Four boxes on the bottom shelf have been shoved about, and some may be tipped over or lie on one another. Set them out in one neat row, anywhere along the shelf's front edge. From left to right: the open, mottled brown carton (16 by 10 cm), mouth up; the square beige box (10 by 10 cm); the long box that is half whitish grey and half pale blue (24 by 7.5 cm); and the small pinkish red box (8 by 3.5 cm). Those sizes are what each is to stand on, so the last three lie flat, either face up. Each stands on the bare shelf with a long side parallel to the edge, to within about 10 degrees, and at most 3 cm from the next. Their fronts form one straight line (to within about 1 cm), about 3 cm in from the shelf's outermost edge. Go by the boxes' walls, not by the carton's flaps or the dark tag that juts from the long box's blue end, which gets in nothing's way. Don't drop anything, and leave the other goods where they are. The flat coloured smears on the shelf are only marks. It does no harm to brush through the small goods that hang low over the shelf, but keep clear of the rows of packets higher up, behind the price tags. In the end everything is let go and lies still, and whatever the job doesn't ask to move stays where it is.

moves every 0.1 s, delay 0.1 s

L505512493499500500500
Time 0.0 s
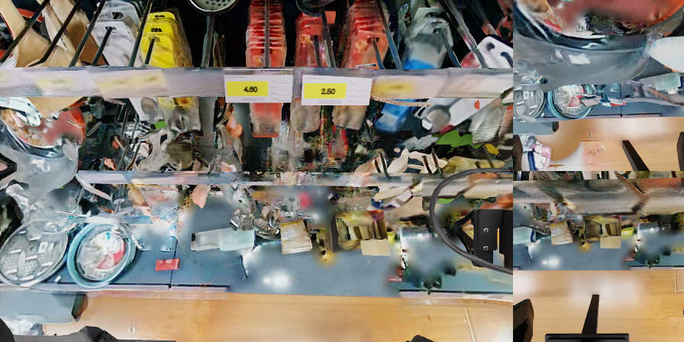C561 R582606291502588547600498498098 L390605319503588547600498496098

L510525486497500500500
L510521486
L511516486500500503500
L510516486501499505500
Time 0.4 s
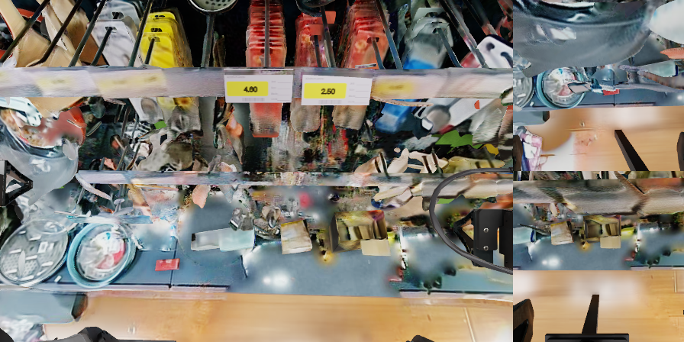C561 R582606291502588547600498498098 L393614315506591542600495497098

L514526481499499504500
L510518487500499503500
L508518489500499503500
L509521489500499503500
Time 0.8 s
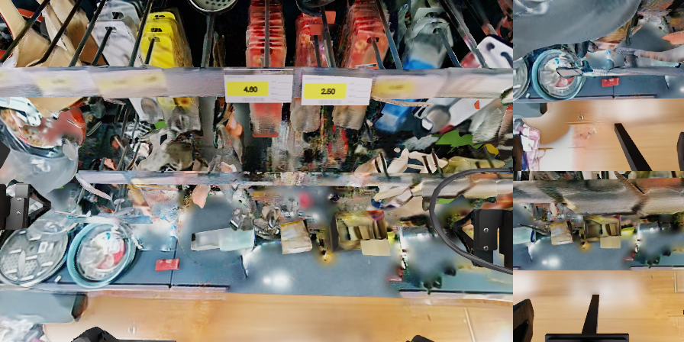C561 R582606291502588547600498498098 L397622309505592539600496497098

L514529484499499503500
L510519488
L509519492500499503500
L509523494499499503500
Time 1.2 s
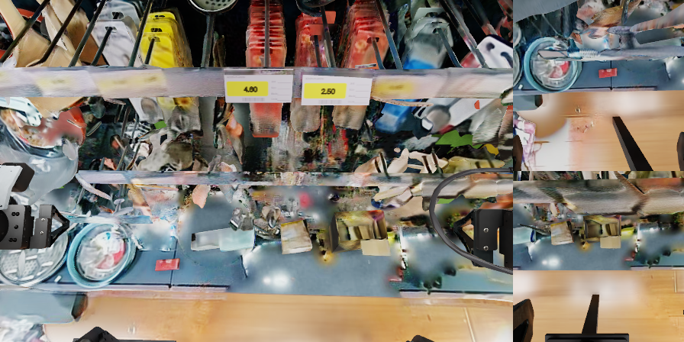C561 R582606291502588547600498498098 L401632304504593536600497497098

L513534491497499502500
L509524493
L507523497500498503500
L508525501500498503500
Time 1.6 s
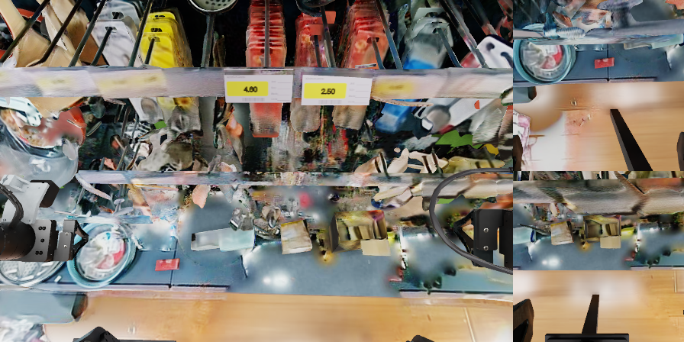C561 R582606291502588547600498498098 L406642300504595531600497497098

L512534499498499502500
L508524500
L506524504500497503500
L507526508500497503500
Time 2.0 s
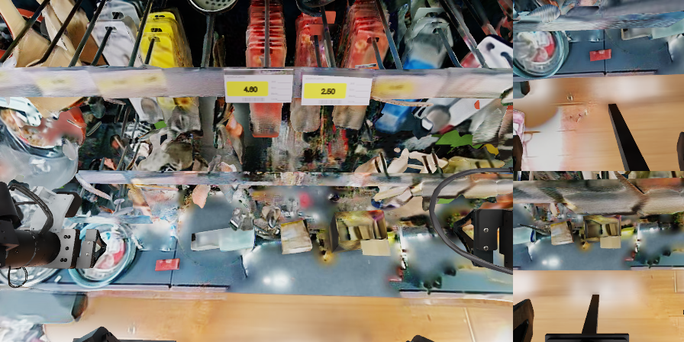C561 R582606291502588547600498498098 L410653299504596526600497496098

L511535509498498502500
L506526508499497502500
L505527510499496502500
L506529512499496502500
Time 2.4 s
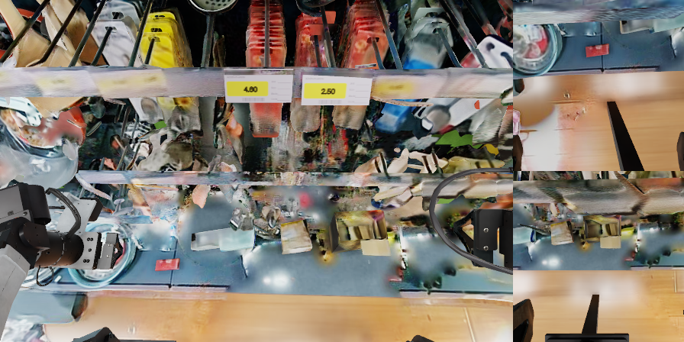C561 R582606291502588547600498498098 L414663300503597523600498495098

L510537512498497501500
L506528510498497501500
L506527511500498502500
L507528515501498502500
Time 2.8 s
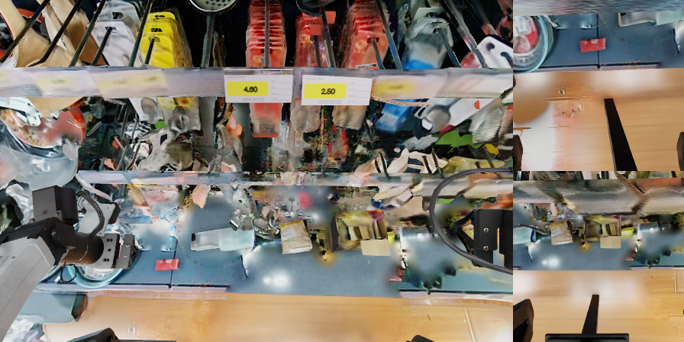C561 R582606291502588547600498498098 L417674302503598518600498496098

L511537513499500502500
L508529510
L508527514500501501500
L510528517502502501500
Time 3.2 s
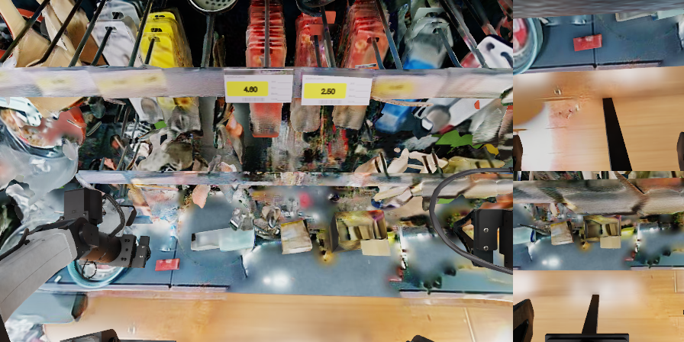C561 R582606291502588547600498498098 L421685303503599514600498494098

L514536517500505501500
L511527513501504501500
L512525516503508501500
L514525520504512500500
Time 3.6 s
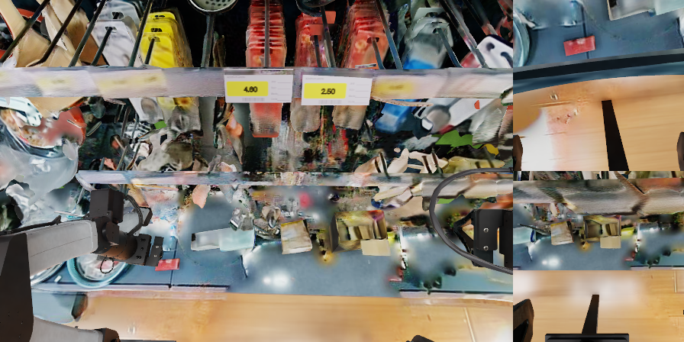C561 R582606291502588547600498498098 L426695307504599511599498488098

L516526518503514500500
L518528519503518499500
L520526527506521498500
L517519526506518498500
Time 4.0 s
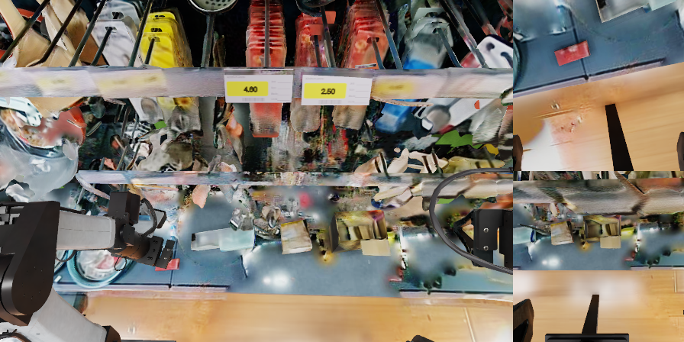C561 R582606291502588547600498498098 L430705309505599510597498475098

L520521526506520498500
L522523526506521498500
L519521522504518498500
L520523520504520497500
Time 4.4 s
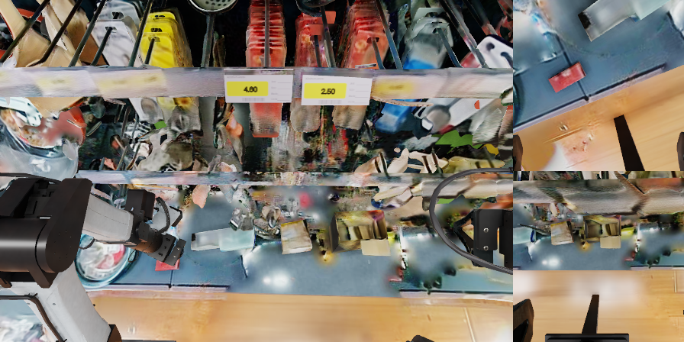C561 R582606291502588547600498498098 L436713315508599511590498457098

L522524522504522497500
L519521519503519498500
L522524518503521498500
L523526517503522497500
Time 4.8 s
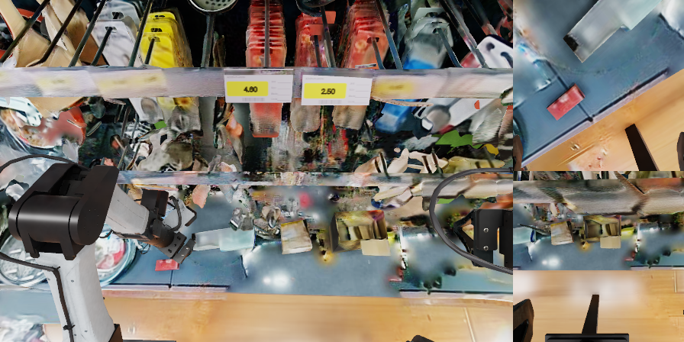C561 R582606291502588547600498498098 L441721320511599512581498442098

L519523514502519497500
L521525514502520497500
L523526515502522497500
L521523513501519497500
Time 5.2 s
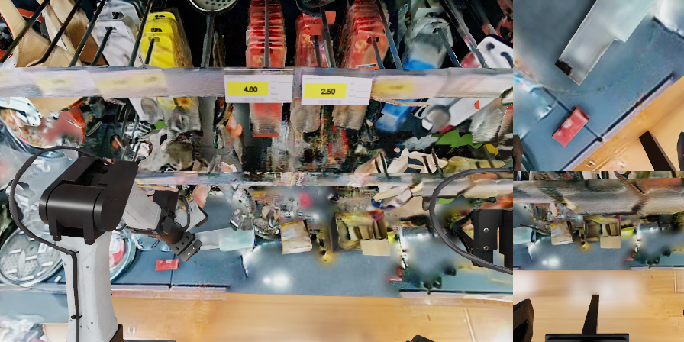C561 R582606291502588547600498498098 L446729325515598512569498428098

L523526512501521497500
L523527511500522497500
L520524509500519498500
L521526507499521498500
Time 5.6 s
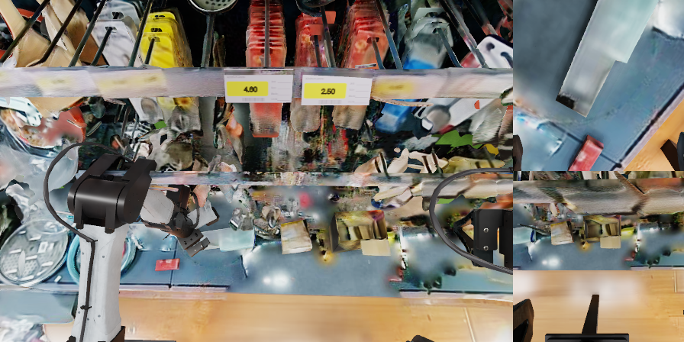C561 R582606291502588547600498498098 L452737331518598512554500416098

L522529505498523498500
L519526503498519498500
L519527500497519498500
L518525497496519498500
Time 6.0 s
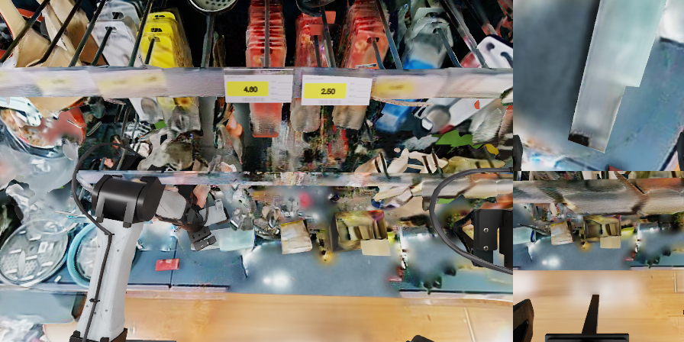C561 R582606291502588547600498498098 L458745336521597511538503408098

L518527500497519498500
L514521496497515498500
L511518491496511498500
L509517488495508499500
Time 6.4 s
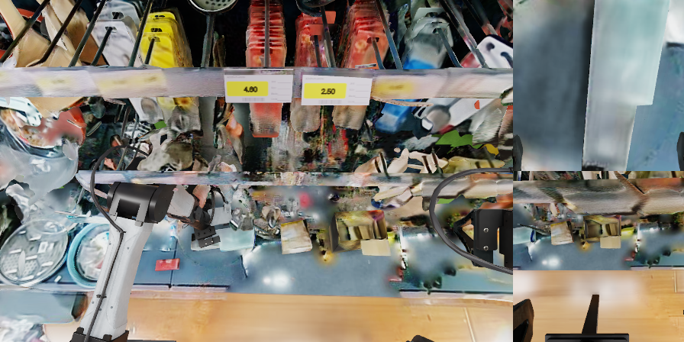C561 R582606291502588547600498498098 L462752340523597510524504403098

L509518490495506499500
L508516489495505499500
L507514490495504498500
L506513490495504498500
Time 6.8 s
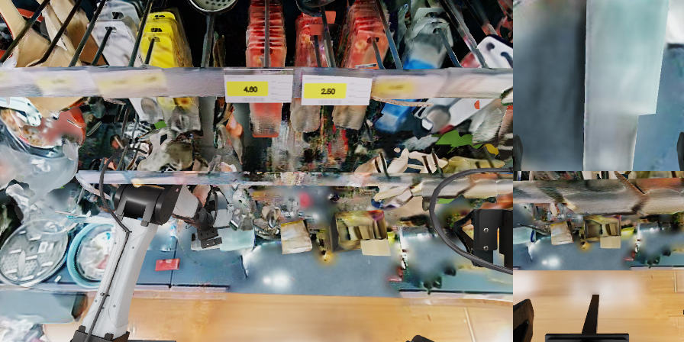C561 R582606291502588547600498498098 L464755340523597509520504402098

L506514490495504498500
L507514490495504499500
L506512488495503499500
L505509487495503499500
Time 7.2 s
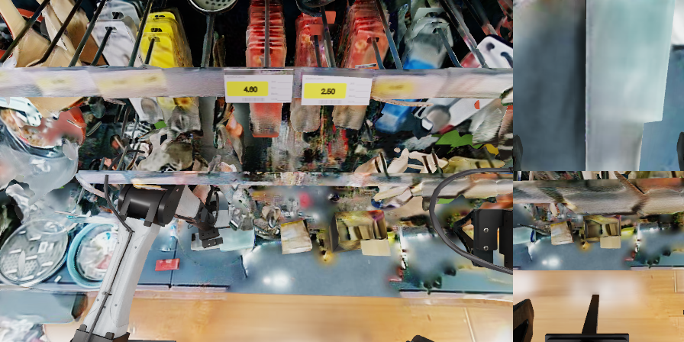C561 R582606291502588547600498498098 L464758341523597508518504402098

L504506488495502499500
L503505489496502499500
L503505489496502499500
L503505489496502499500
L503506488495502499500
L503506488495502499500
L502505490496502499500
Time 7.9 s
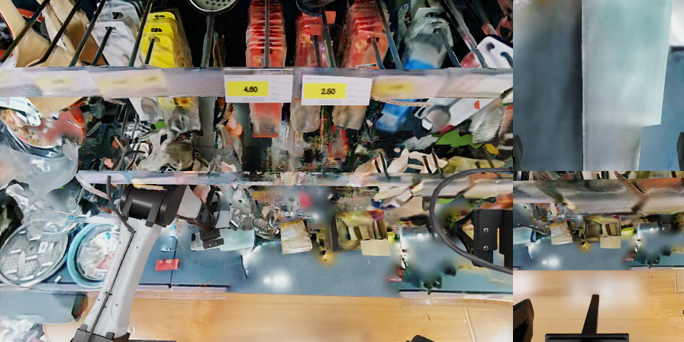C561 R582606291502588547600498498098 L465759340523597507517503402098

L502504491496502499500
L502503492497501499500
L502503492497501499500
L502503493497501499500
L502503492497501499500
L502503493497501499500
L502503493497501499500
L502503493497501499500
L502503493497501499500
L502503493497501499500
L502503493497501499500
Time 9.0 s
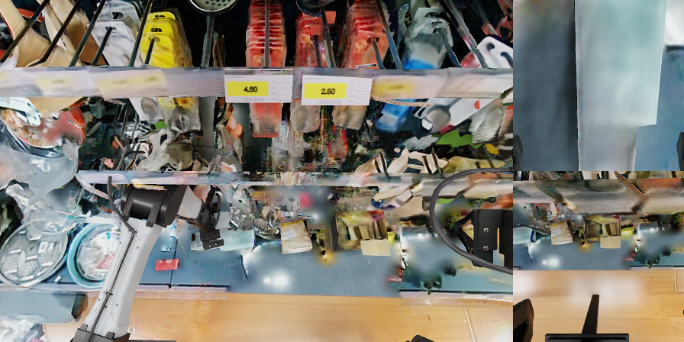C561 R582606291502588547600498498098 L465759339523597506517502401098

L502502495
L501501497
hold
hold
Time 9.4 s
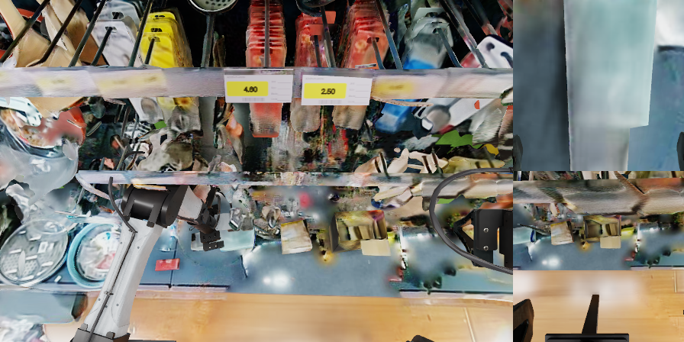C561 R582606291502588547600498498098 L466760338524597504516500401098

hold
L503510497
L506520495
L508529494
L509530494499501500500
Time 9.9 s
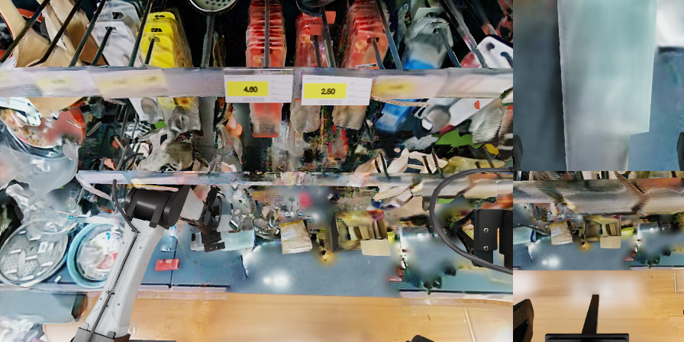C561 R582606291502588547600498498098 L466764337524597502515499401098

L506519500
L506514506
L505511508502498499500
L505513507502498499500
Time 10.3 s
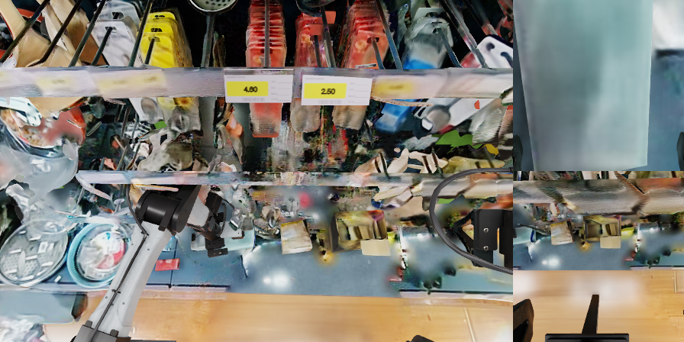C561 R582606291502588547600498498098 L468772335524597501513498401098

L503510501
L503509500
L503507502
L504507504
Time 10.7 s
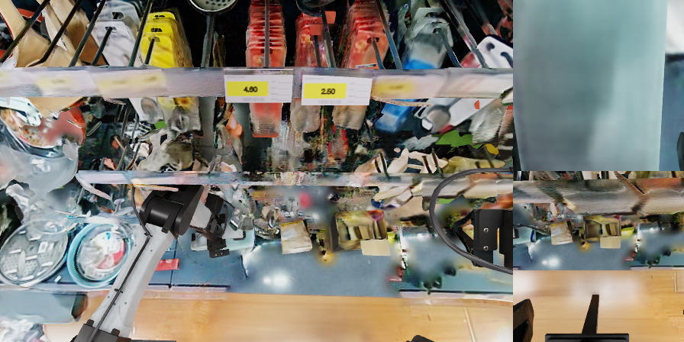C561 R582606291502588547600498498098 L469775335524597501512498401098

L504507503
L503508502
L503508502
L502505502
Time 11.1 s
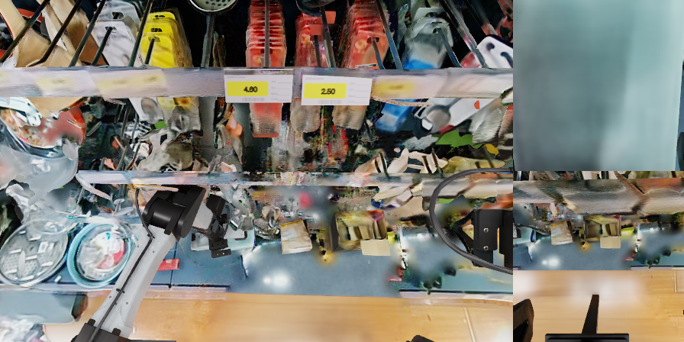C561 R582606291502588547600498498098 L470778336524597502512499401098

L501502502
hold
hold
L500500501500497500460
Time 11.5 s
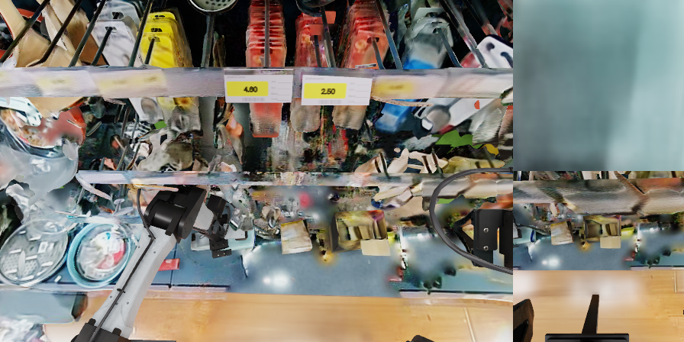C561 R582606291502588547600498498098 L471779336524597502512499401098

L500500501500497500460
L500500501500498500460
L500500500500498500460
L500500501500498500460
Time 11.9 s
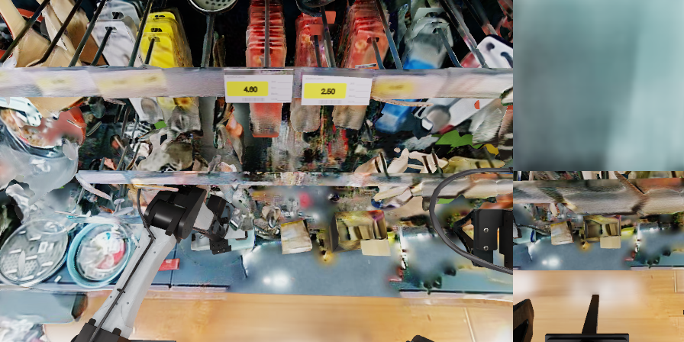C561 R582606291502588547600498498098 L471779336524597503513499401074

L500500501500498500460
L505488515503498498490
L511476529506498497490
L511463527506498497490
L511450525506498497490
L520436515506500497490
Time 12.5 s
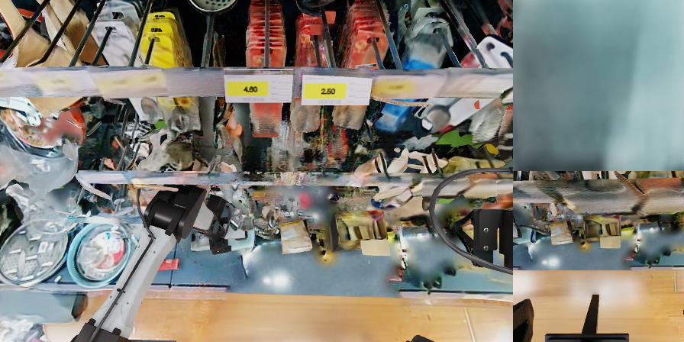C561 R582606291502588547600498498098 L470777335524597501514498401074

L531430510508501496490
L542432501509502496490
L548437493509502495490
L546449493508501495490
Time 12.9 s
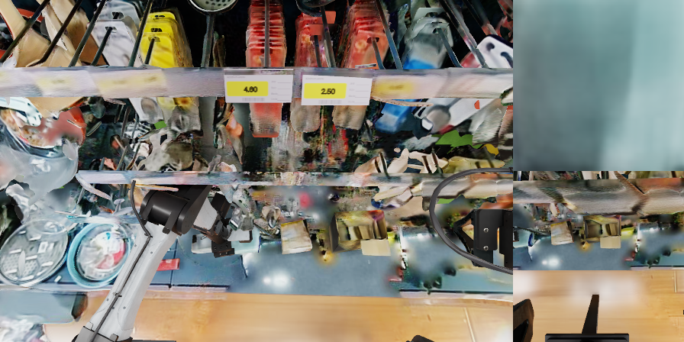C561 R582606291502588547600498498098 L477762328524597499510497401074

L543459496508500496490
L541464501508498496490
L542470502508498496490
L544474502508498496490
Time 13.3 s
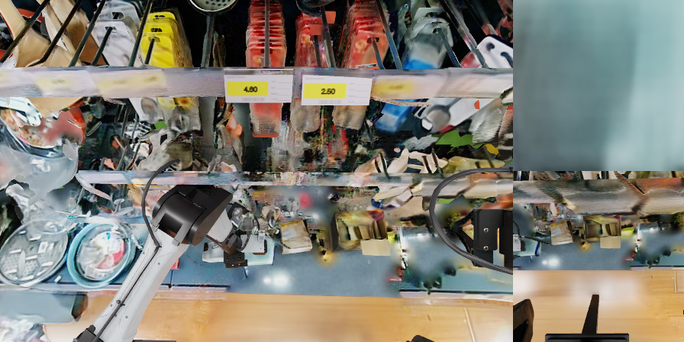C561 R582606291502588547600498498098 L488755317524597497505496400074

L548477501507498495490
L547483498506498496490
L545488497505498497490
L545492497505498498490
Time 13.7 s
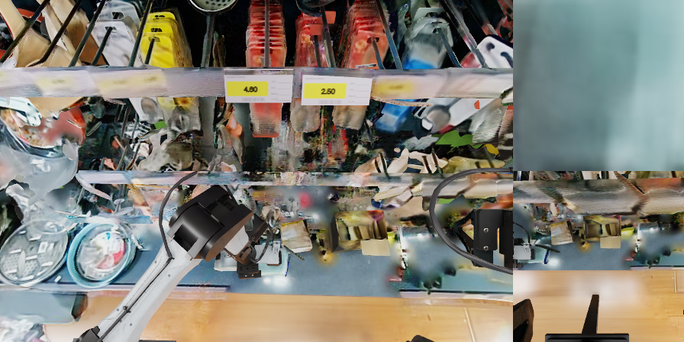C561 R582606291502588547600498498098 L499754309524597496502495400074

L547495500504498498490
L546499499503498499490
L542503497
L538509500502498501490
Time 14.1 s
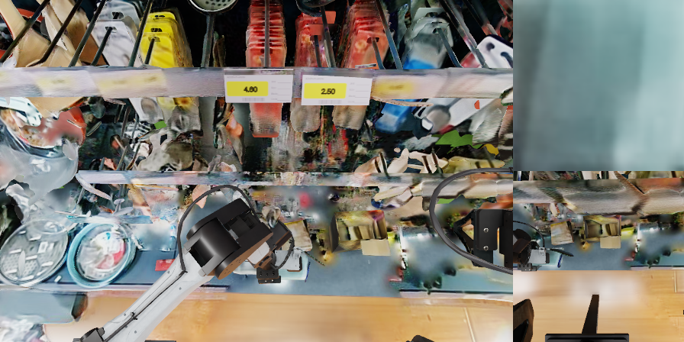C561 R582606291502588547600498498098 L514754306526596497498498400074

L537515505502498501490
L537518510502499500490
L533522512
L530523512502499500490
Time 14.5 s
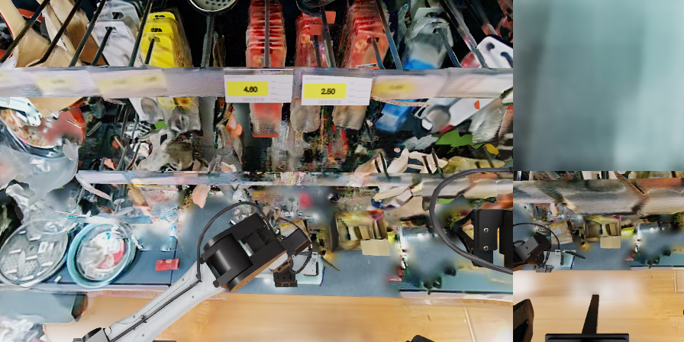C561 R582606291502588547600498498098 L526761305526596497496497400074

L524521511
L516520509
L510516508
L507513509503498500490
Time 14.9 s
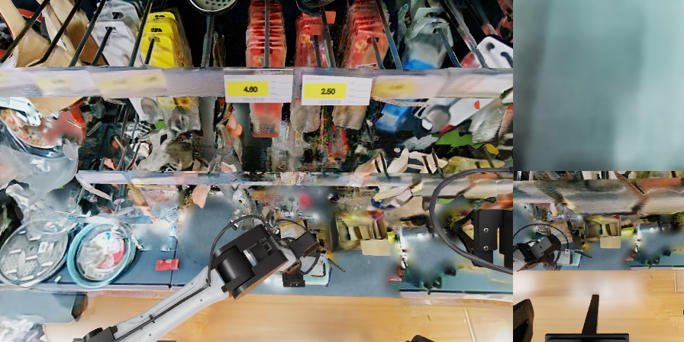C561 R582606291502588547600498498098 L532771306525597496496497400074

L508506511504498499490
L510503511504499498490
L512500513504499497490
L514500514505499497490
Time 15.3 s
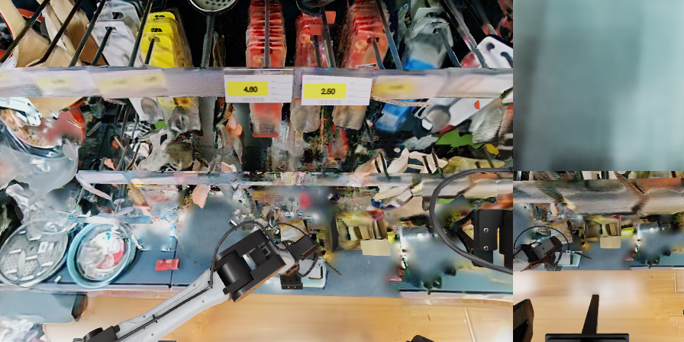C561 R582606291502588547600498498098 L531777305523597495496496400074

L513500513504499497490
L511498512504499497490
L508496510504499498490
L504497508503499500490
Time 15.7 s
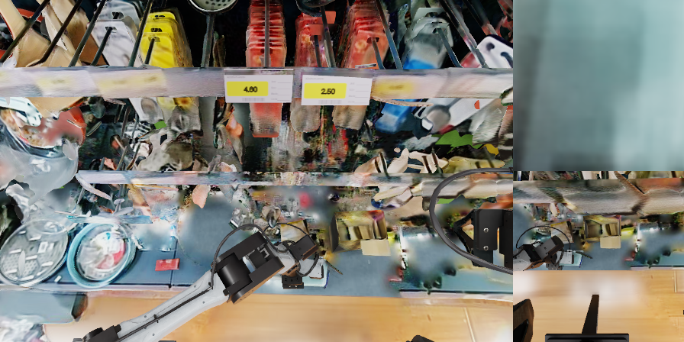C561 R582606291502588547600498498098 L532779306524597495496496400074

L503499507503499500490
L503498507503499500490
L502498507503499500490
L502498507503499500490
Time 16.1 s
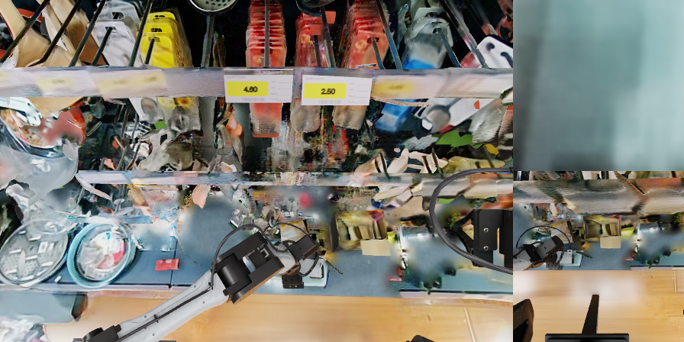C561 R582606291502588547600498498098 L532779306524597495496496400074

L502498507503499500490
L502499507503499500490
L502498507503499500490
L502498507503499500490
L502498507503499500490
L502498507503499500490
L502498507503499500490
L502498507503499500490
L502499507503499500490
L502498506
L502498505
L502499503
L502498503
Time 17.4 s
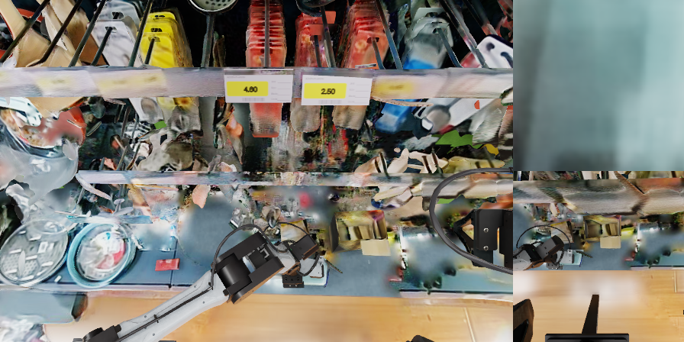C561 R582606291502588547600498498098 L532779307524597497496498400074

L503498503
L502499503
L503498503
L503498503
L502498503
L502498503
L502499503
L502499503
L502499503501499499521
L502498503501499499521
L502499503501499499519
L503498502
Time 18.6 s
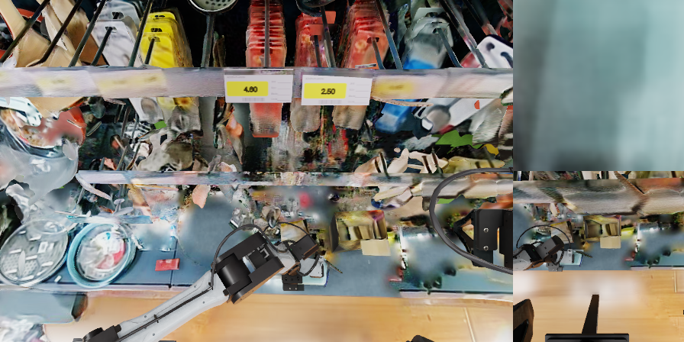C561 R582606291502588547600498498098 L532779307523597498496499400093

L503498502
L503498501
L503498501
L503498501
L503498501
L503498501
L503498501
L502499500
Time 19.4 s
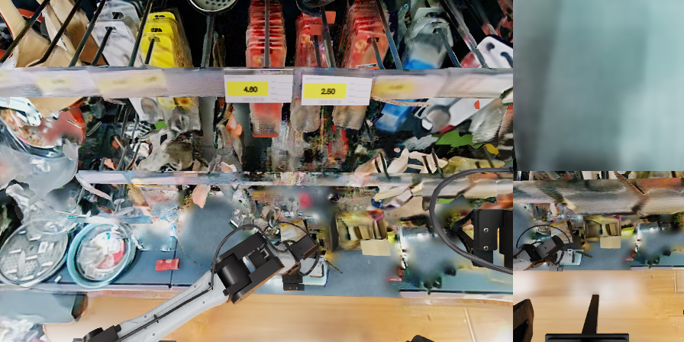C561 R582606291502588547600498498098 L532779308523597499497499400094

hold
hold
R497513501499500500500 L510489506501500497500
R493526502497500500500 L519478512502500495500
R493527501 L521476513502500495500
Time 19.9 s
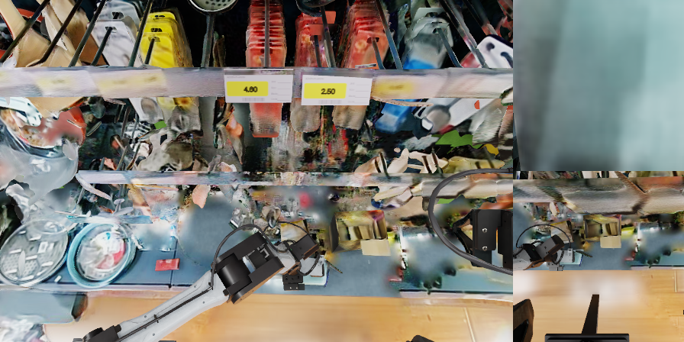C561 R582608291502589546600499498098 L532779308524597499497500400094

R493528503498502499500 L516467512502500495500
R495530506499503499500 L512458511502500496500
R492538506498503499500 L509451510502501496500
R497526506500504499500 L513459512503501495500
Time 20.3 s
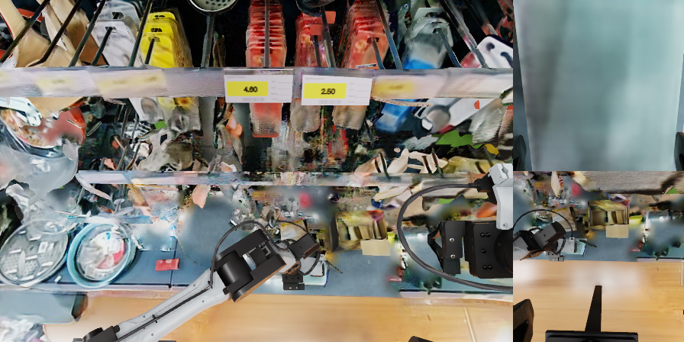C561 R578619291500592540600500501098 L532774307523597499497499400094

R497525507501504499500 L506461512503498494500
R496527509501504498500 L494464509502496495500
R492537507499503499500 L482462505501494497500
R495526506499503499500 L493467510502495496500
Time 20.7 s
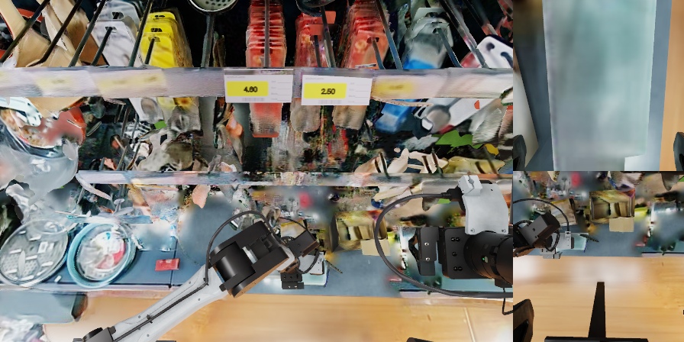C561 R575630291500593536600500500098 L528765307524597499499500400094

R496525509500504499500 L493470513503491494500
R495528510501504499500 L488473513504487494500
R492539509499503499500 L472475508503483496500
R495528507499503499500 L482480511503487496500
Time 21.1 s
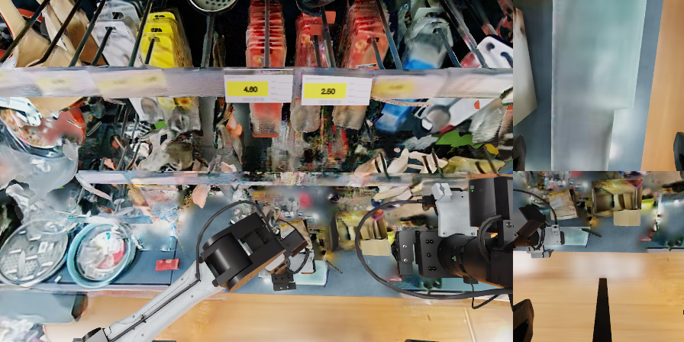C561 R572641292500595532600500500098 L520760305524597501508499400094

R496525511500503499500 L484480513504486495500
R494529513500503499500 L484478514505485494500
R492540511498502499500 L474475511504482495500
R494530508 L484478513504486495500
